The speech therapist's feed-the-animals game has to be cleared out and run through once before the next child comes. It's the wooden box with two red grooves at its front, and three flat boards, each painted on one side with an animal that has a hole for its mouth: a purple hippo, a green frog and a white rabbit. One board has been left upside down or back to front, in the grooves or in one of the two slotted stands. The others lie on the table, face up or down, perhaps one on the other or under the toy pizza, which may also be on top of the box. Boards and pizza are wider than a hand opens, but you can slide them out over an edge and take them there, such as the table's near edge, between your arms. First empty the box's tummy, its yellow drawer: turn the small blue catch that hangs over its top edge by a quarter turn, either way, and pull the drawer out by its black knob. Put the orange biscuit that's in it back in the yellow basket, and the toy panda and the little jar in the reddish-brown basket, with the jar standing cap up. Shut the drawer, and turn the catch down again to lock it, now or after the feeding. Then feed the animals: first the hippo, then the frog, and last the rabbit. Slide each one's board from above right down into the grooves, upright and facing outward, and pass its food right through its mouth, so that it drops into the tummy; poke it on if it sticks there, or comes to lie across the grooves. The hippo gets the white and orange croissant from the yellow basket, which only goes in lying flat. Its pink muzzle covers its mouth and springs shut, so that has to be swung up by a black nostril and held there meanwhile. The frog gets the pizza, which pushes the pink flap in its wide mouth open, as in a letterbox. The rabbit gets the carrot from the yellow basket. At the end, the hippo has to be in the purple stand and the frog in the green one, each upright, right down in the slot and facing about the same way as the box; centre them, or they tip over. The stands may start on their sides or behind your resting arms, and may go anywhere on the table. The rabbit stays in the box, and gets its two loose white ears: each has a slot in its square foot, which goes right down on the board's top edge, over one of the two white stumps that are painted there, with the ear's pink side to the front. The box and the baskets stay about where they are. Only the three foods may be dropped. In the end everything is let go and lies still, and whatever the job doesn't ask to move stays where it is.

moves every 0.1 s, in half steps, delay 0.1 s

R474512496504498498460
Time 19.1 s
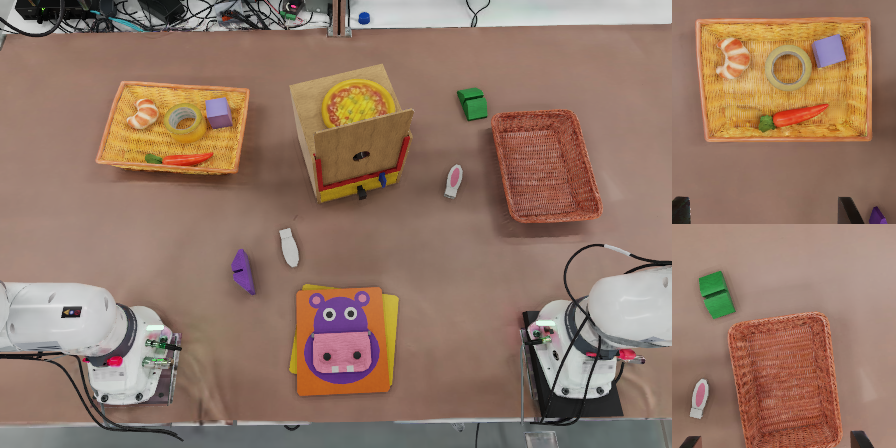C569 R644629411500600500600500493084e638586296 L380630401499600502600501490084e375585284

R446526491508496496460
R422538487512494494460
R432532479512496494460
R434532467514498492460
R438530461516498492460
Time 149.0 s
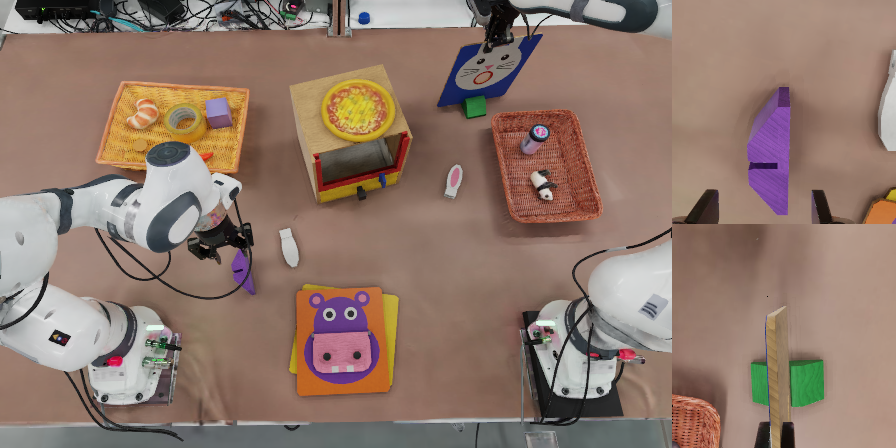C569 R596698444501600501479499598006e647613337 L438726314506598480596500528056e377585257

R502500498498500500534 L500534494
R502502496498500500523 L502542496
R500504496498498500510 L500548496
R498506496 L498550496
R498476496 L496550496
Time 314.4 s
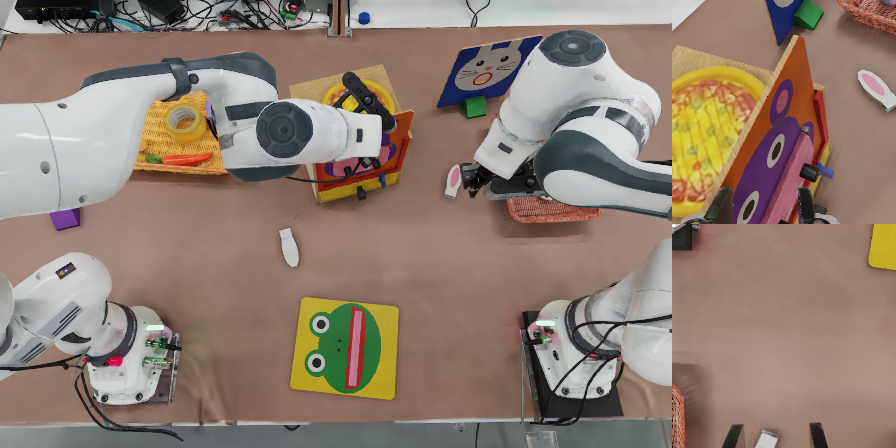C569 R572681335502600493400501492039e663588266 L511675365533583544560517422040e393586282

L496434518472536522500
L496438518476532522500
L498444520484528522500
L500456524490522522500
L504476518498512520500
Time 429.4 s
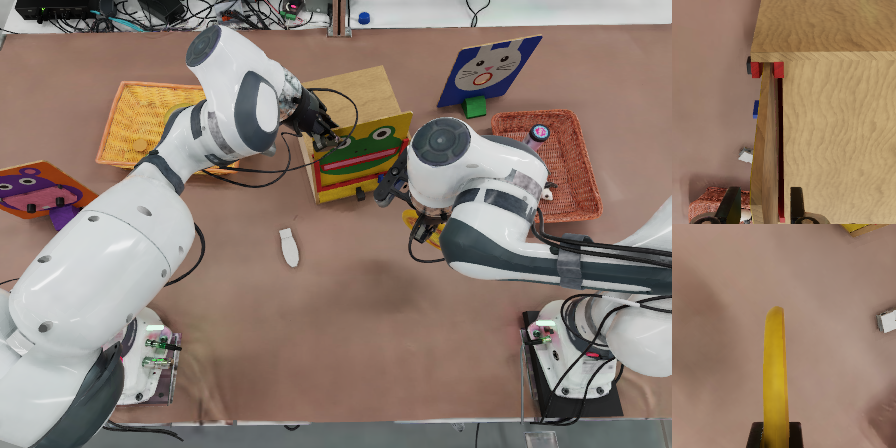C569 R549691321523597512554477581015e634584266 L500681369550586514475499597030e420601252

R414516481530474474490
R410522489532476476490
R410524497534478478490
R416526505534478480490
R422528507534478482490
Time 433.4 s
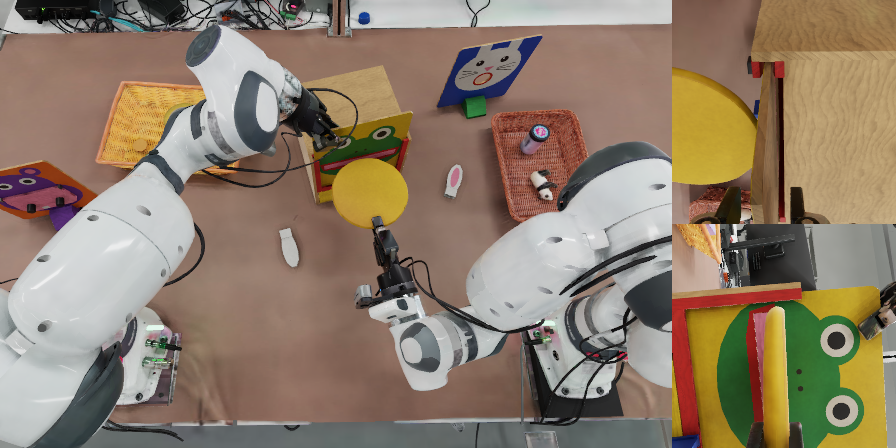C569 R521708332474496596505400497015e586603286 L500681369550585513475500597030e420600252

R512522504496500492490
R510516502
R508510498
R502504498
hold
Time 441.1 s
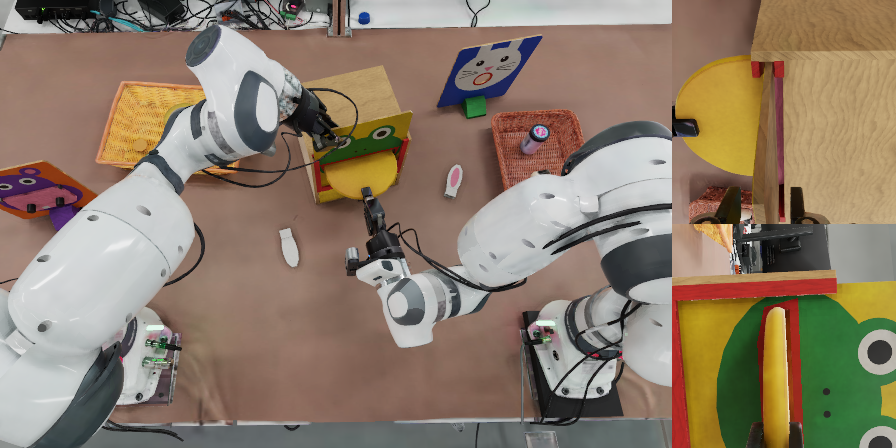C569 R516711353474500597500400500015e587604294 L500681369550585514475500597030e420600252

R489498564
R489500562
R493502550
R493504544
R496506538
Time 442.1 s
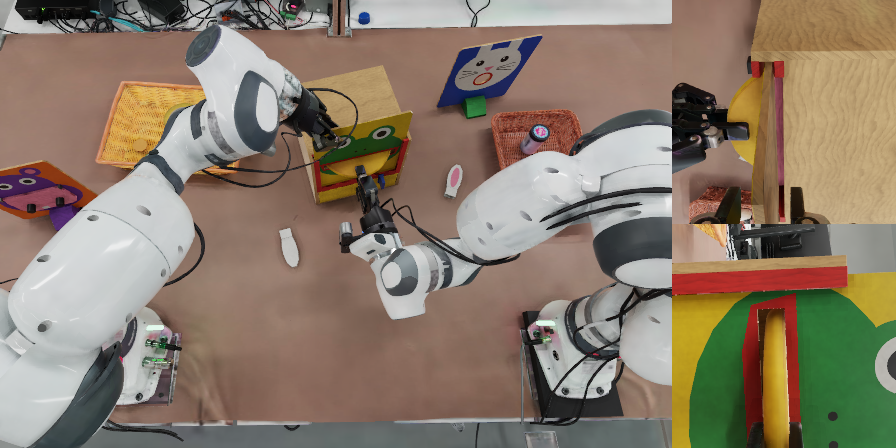C569 R513710365474500597500400500015e588604298 L500681369550585514475500597030e420600252

R496506532
R498506528
R498506524
R500506520
R500506518
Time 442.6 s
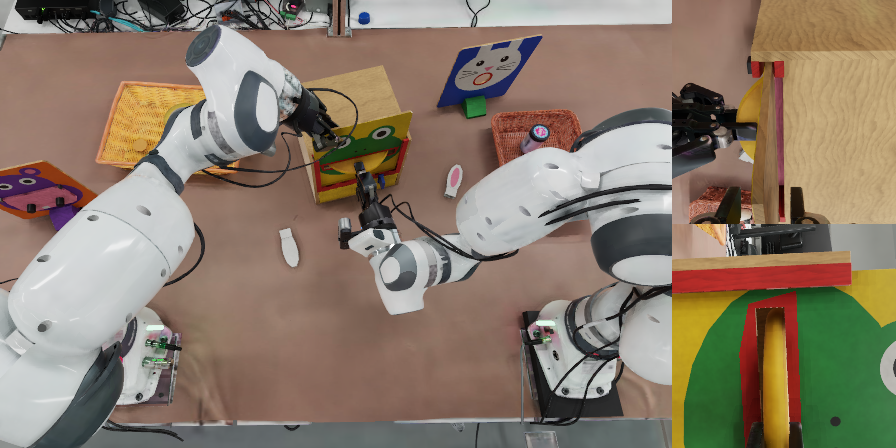C569 R512710367474500597500400500015e588605299 L500681369550585514475500597030e420600252

R500506516
R500506512
R500506504
hold
R502500496
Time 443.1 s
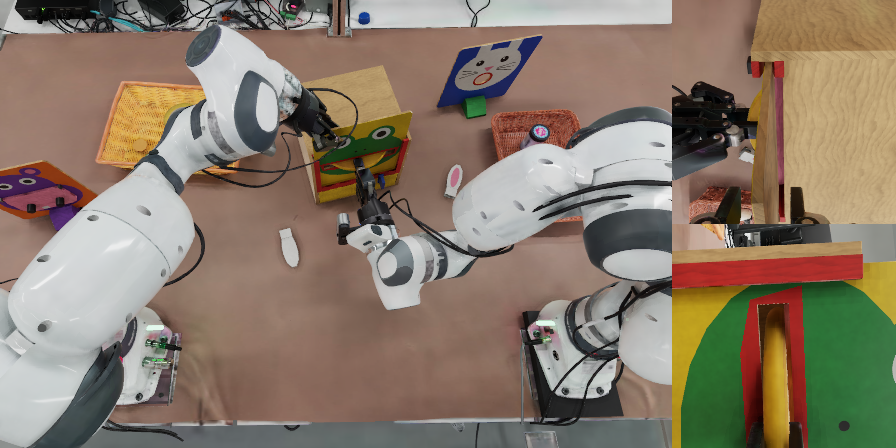C569 R512711370475500597500400500015e588606300 L500681369550585514475500597030e420600252

R502496494
R500496494
R500496494
R500496494
R500496494
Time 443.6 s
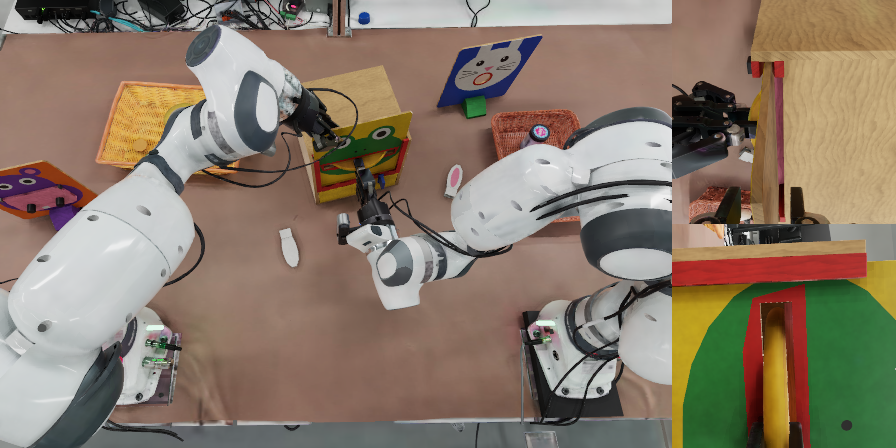C569 R512711370475499597500400499015e587606300 L500681369550585514475500597030e420600252

R500498494
R502498496
R504498498
R504498500
R504498500
R504498500500500500540
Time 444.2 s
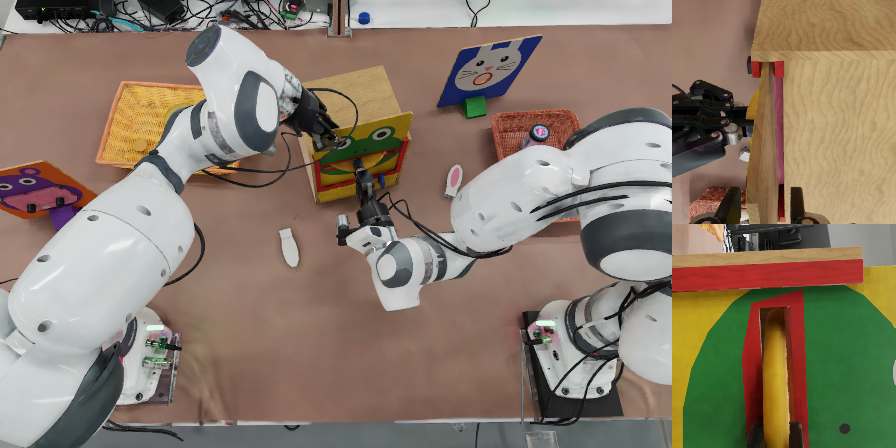C569 R512711369475499597500400499015e587606300 L500681369550585514475500597030e420600252

R504498500500500500540
R504498500500500500540
R504502498498500500535
R504504498498498500523
R504504498498498500511
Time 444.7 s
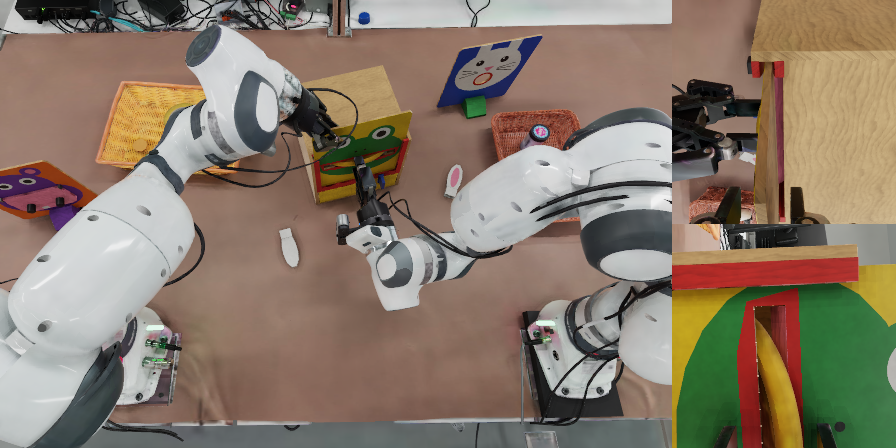C569 R512710370475498597500400498059e587606300 L500681369550585514475500597030e420600252

R502504498
hold
hold
hold
hold
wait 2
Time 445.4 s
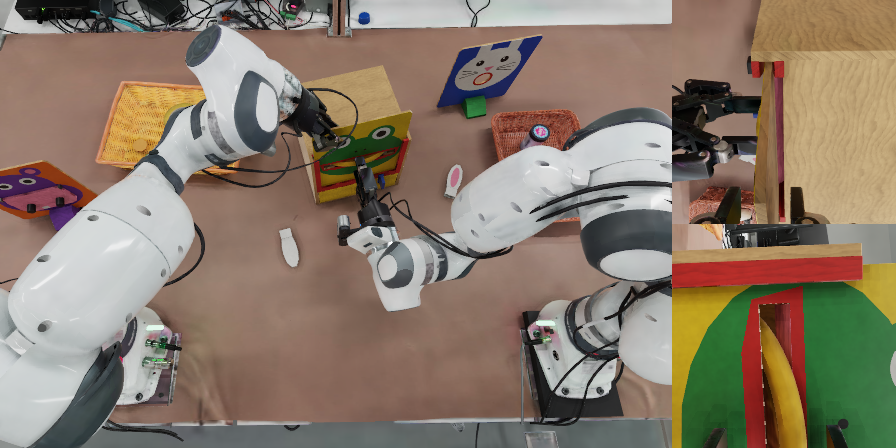C569 R512711369475499597500400499059e587606300 L500681369550585514475500597030e420600252

hold
hold
hold
hold
R510502474
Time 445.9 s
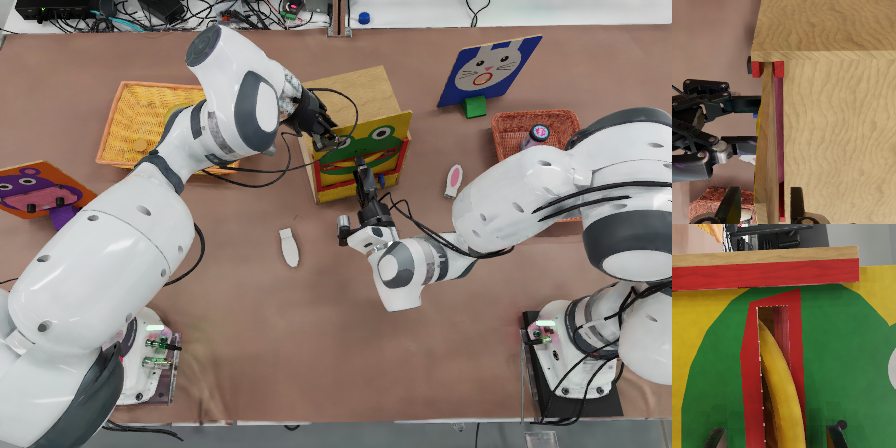C569 R512711369474499597501400499059e587606300 L500681369550585514475500597030e420600252

R517502444
R517500442
R521488434490504498500
R529476436480508494500
R529464452468508492500
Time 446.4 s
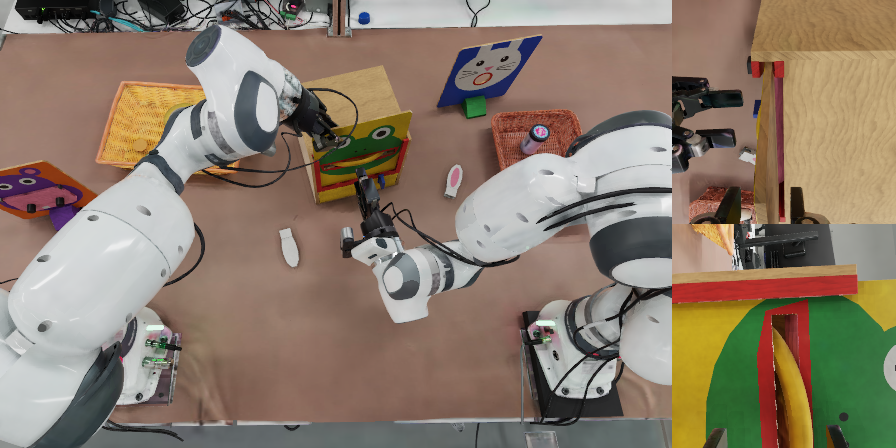C569 R513712360472504596500400504059e591603296 L500681369550585514475500597030e420600252

R524452466460506488500
R526444482456506483500
R526442492454508483500
R526444492454506483500
R520450488454506485500
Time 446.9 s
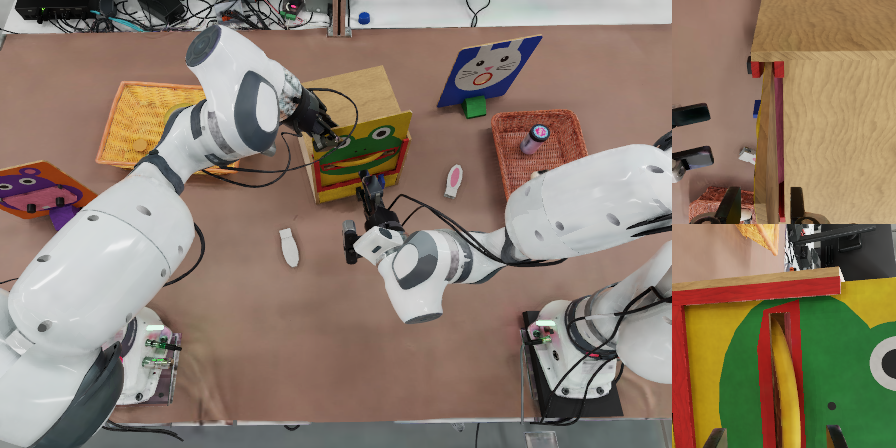C569 R515706356473530592493405529059e605592289 L500681369550586514475500597030e420600252

R516456486454504485500
R512458486454504485500
R508470492468504490460
R502480498482504494460
R500496500490504496460
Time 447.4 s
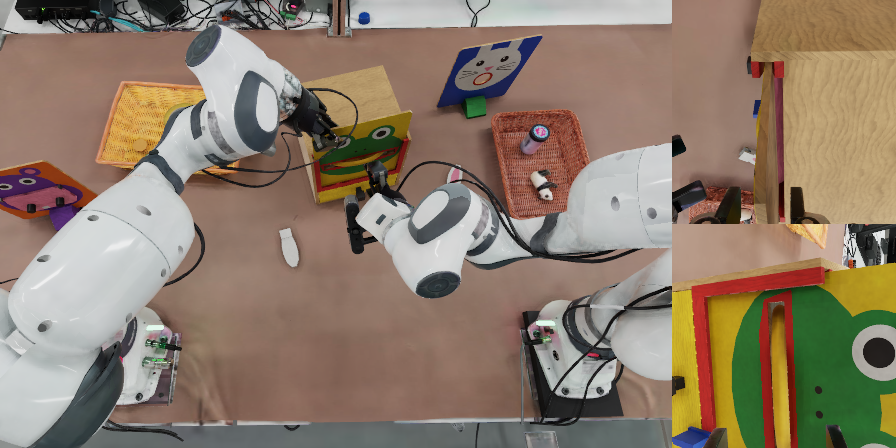C569 R518698354477554581486416552051e619586282 L500681369550586514475500597030e420600252

R498508498492504496460
R498508500494506496471
R498506502494506496481
R494502504496504496491
R492500504
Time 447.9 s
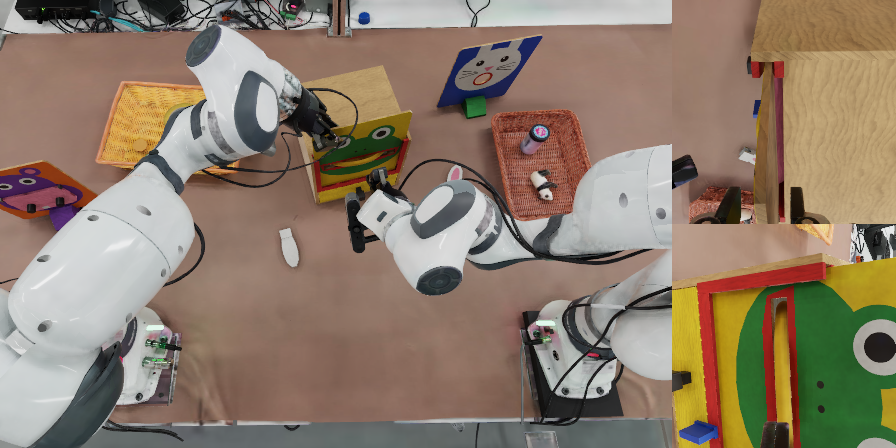C569 R519698353479557579485418555000e620586281 L500681369550586514475500597030e420600252

R490498506
R490500504
R492502504
R496506504
R496508502
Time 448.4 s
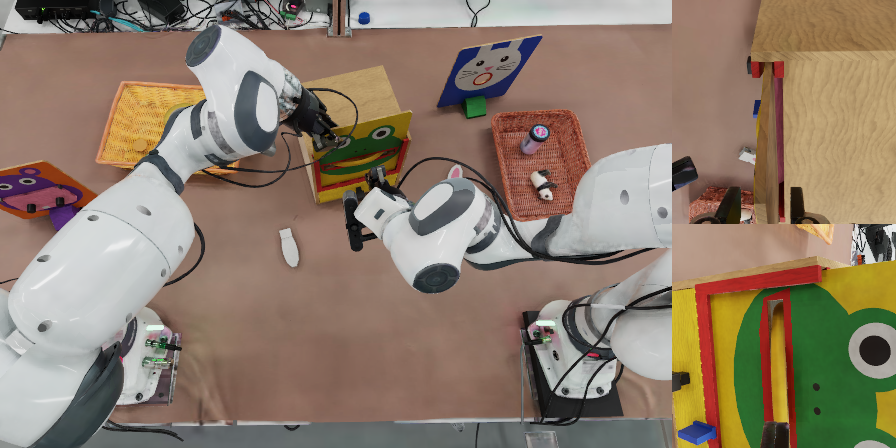C569 R518697354479558579485418556000e620586281 L500681369550586514475500597030e420600252

R498508502
R498506502
hold
hold
hold
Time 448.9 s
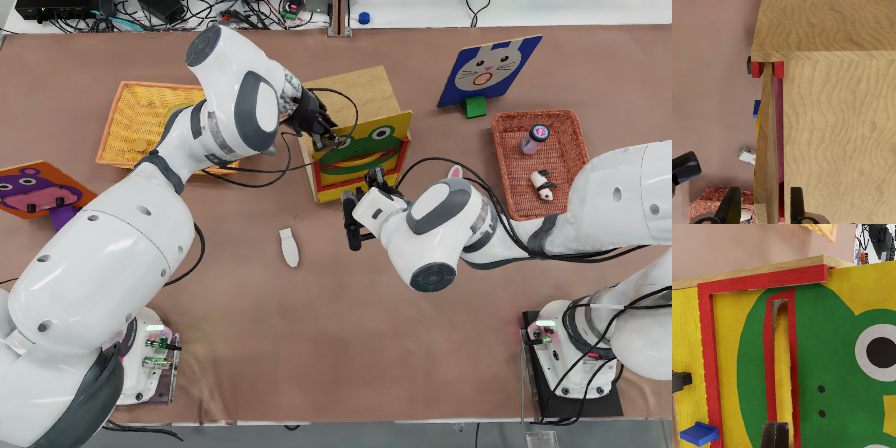C569 R517699354480558579485419556000e619586282 L500681369550586514475500597030e420600252

R500496498
R500496498
R500496498
R500496498
R500496498
R500496498
R502496498
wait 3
R498506516
R494516532
R489524544
R483534556
R481540552
R479544546
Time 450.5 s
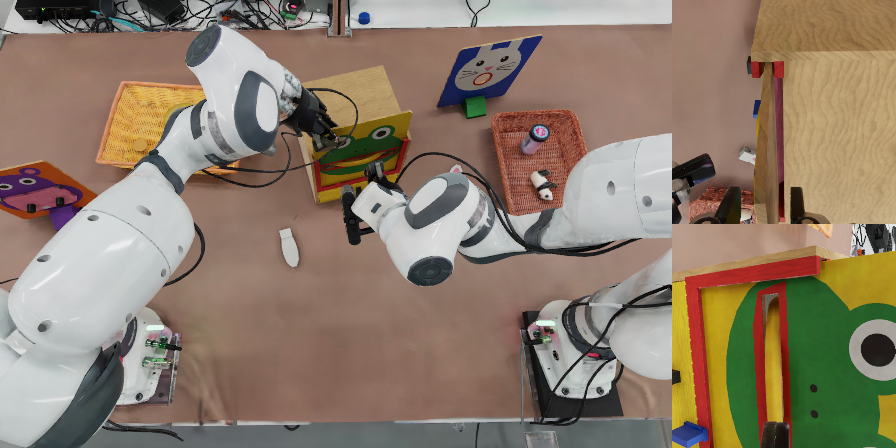C569 R517700359481557580485418555000e617587284 L500681369550586514475500597030e420600252

R478542538
R480540534
R482534530
R484532530
R484530528
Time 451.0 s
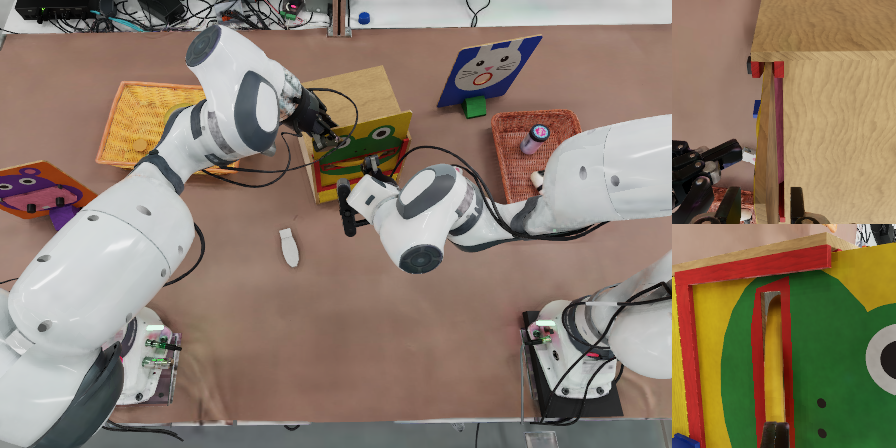C569 R516704364481557580485418555000e613589289 L500681369550586514475500597030e420600252

R484530528
R486530526
R486530526
R486530526
R486530526
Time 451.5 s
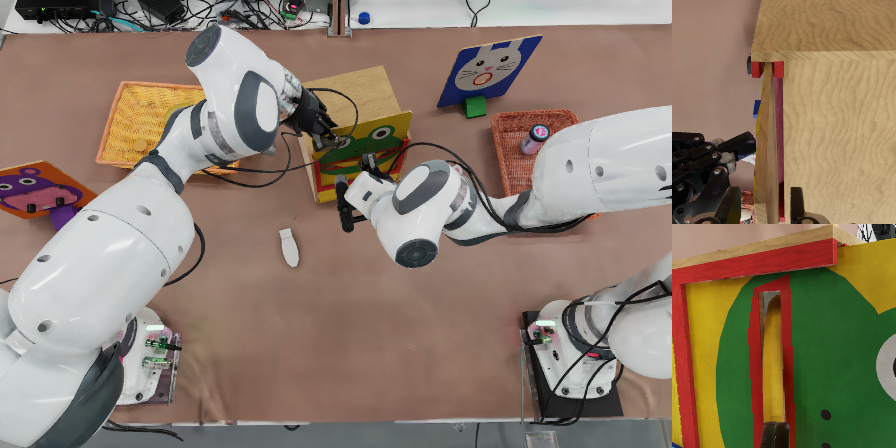C569 R515706367481557580485418555000e611590292 L500681369550586514475500597030e420600252

R488528522
R488528522
R488528522
R488526522
R490524520
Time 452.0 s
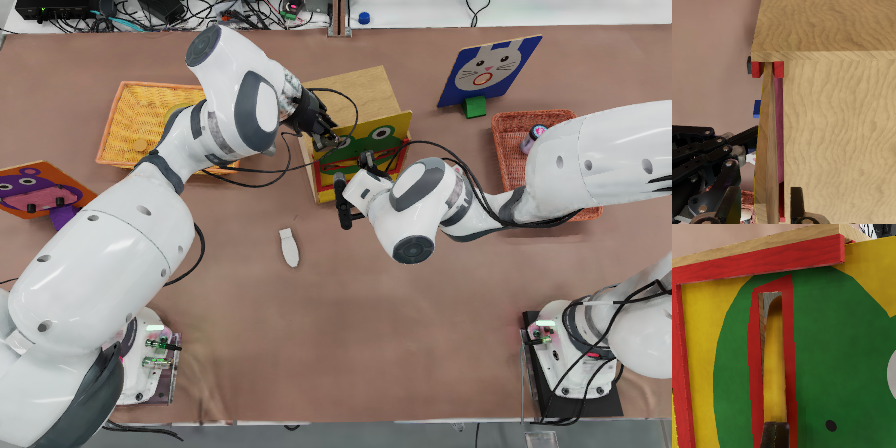C569 R514708369481557580485418555000e609591294 L500681369550586514475500597030e420600252

R490522518
R492520514
R492520514
R494518512
R494514508
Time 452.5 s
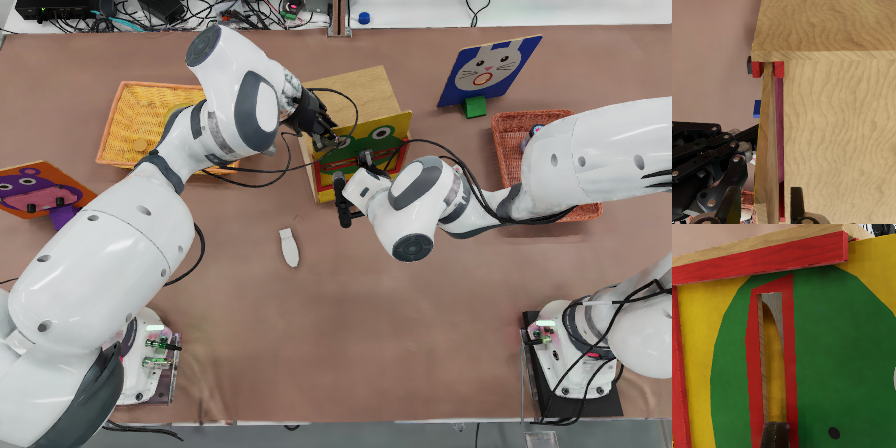C569 R514710370481557580485418555000e608592295 L500681369550586514475500597030e420600252

R496508506
R496502504
R498498504
R498496502
R500494502
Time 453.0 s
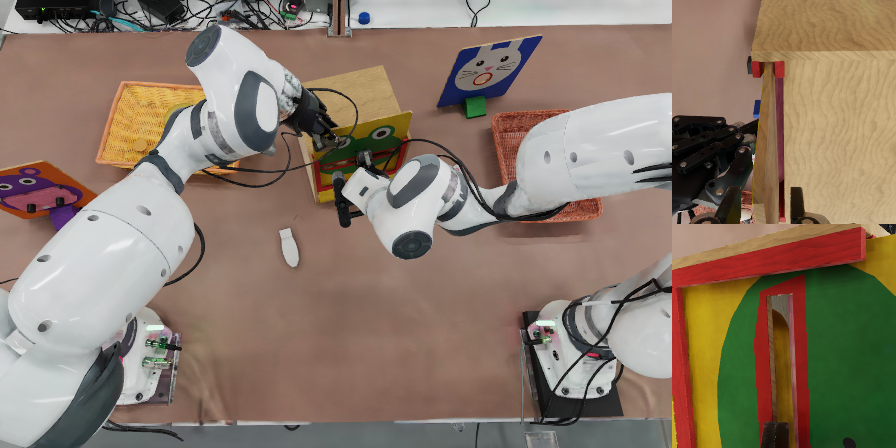C569 R513712371480558579485419556000e607592297 L500681369550586514475500597030e420600252

R500494502
R500494502
R500494502
R500494502
R500494502
R500494502
R506476478
R513458456
R517442434
R527428414
R541426398
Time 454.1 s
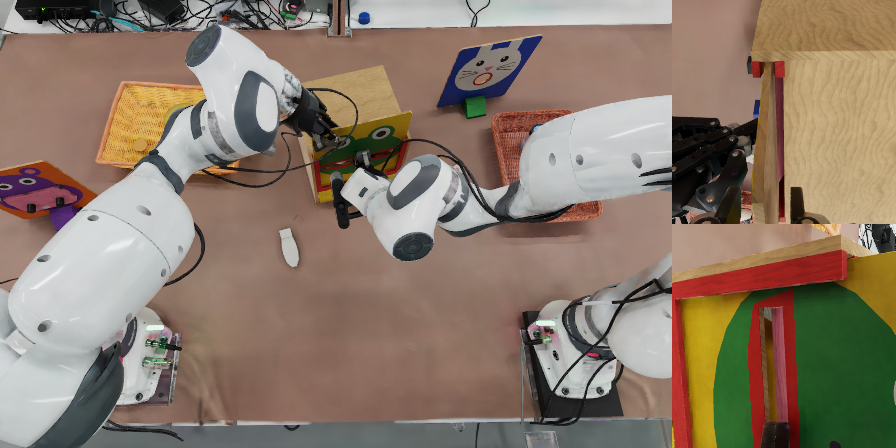C569 R511708369478557579486418555000e609591294 L500681369550586514475500597030e420600252

R555432391
R559456413500502494500
R557478439500504492500
R552500463498504492500
R544512473496506490500
